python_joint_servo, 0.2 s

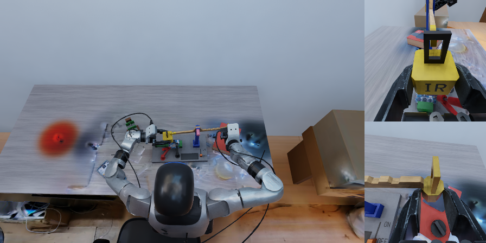R joints -56 -95 65 -25 101 4 -26, 354 -222 170, 87 8 -48, 11 -99 3, 26. L joints -52 57 -46 24 -57 -5 -67, 327 66 146, 11 -97 -21, -99 -11 0, 46. Camera -99 -28 1049, 50 3 -87, 2 -100 -2
right.servo_j([-0.971, -1.654, 1.134, -0.432, 1.769, 0.069, -0.446])
right.gripper.move(0.026)
left.servo_j([-0.906, 0.987, -0.811, 0.413, -0.997, -0.083, -1.174])
left.gripper.move(0.046)

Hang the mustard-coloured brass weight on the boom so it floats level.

right.servo_j([-0.974, -1.654, 1.133, -0.433, 1.777, 0.094, -0.449])
right.gripper.move(0.000)
left.servo_j([-0.901, 0.988, -0.813, 0.406, -0.993, -0.083, -1.170])
left.gripper.move(0.002)
